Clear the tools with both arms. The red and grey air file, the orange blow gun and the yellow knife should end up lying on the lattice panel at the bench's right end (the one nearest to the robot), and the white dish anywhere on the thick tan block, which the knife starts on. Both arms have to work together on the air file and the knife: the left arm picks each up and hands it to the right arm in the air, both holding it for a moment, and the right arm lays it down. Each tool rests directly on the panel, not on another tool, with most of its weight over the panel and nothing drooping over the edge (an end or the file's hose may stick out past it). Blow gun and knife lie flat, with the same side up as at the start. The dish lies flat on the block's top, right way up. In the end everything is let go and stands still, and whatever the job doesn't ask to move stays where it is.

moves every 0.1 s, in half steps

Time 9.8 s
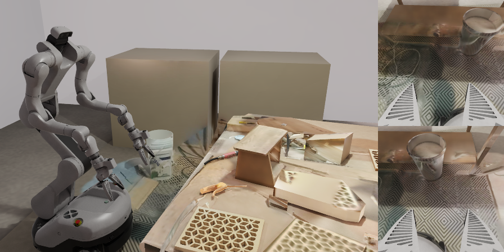C520 R401755666548587487470502405119e292649709 L435756777548587487473501404119e324649819 E500533

R501484491499496498500 L515480514497500490500 B500500501
R503468482498492494500 L530458530494500481500
R502454474498486492500 L542440548491502471500
R501446468497484490500 L546430553489502466500
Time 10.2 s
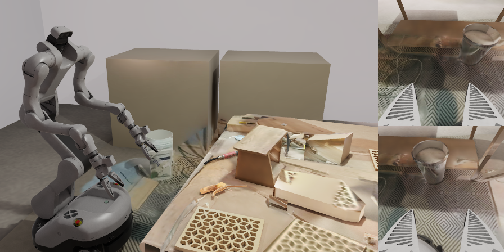C520 R402747663553584490477502403119e288649705 L443746783561578483473500404119e319647824 E500533

R501440462497484490500 L548424561491502463500
R501440462497484490500 L547424559491502463500
R503438461499482490500 L550422560489502464500
R503436461499482490500 L550422560489502464500
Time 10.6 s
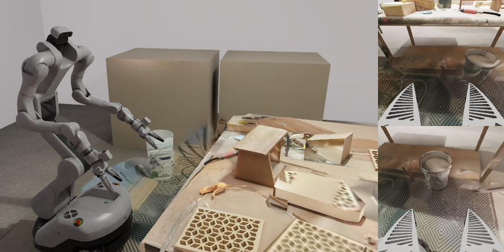C520 R403735656560580496489503401119e281649695 L454730795579557478472500404119e312643832 E500533

R504434459498482492500 L551422562491502469500
R505434461498482492500 L552422559492502473500
R505434461498482494500 L554420561495502485500
R505436463499482496500 L556418560
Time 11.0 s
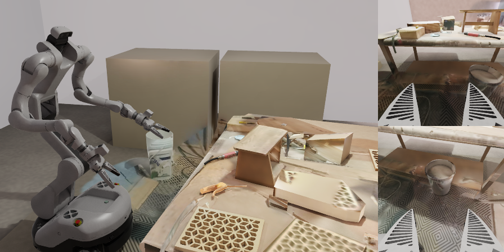C520 R404722649564577503501503400119e278646682 L464715807586545475472500404119e313640838 E500533

R507434462498482501500 L559414557501502504500
R507434460497482503500 L559414555503502510500
R508430458496482501500 L561412556506504513500
R508430458498482501500 L561412554506504513500
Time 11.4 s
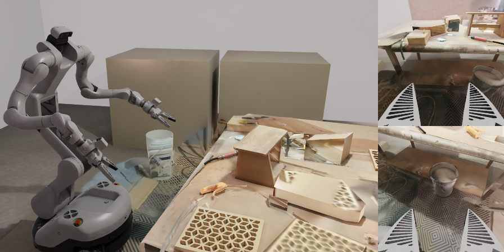C520 R405709643562578511514502401119e280642668 L474699820582552475471500404119e322637847 E500533

R508432460499482503500 L561412554506502513500
R508436458497484503500 L561412554505502515500
R507442462496486501500 L554420546504502513500
R507452469496488501500 L547432542505502509500
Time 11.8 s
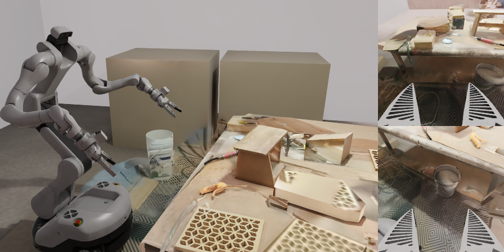C520 R406698636559579516525502403119e283637656 L484685830576561476470500405119e336631854 E500533

R505472482498494501500 L526462523
R505486490 L511482509
R502496499 L502496499
hold
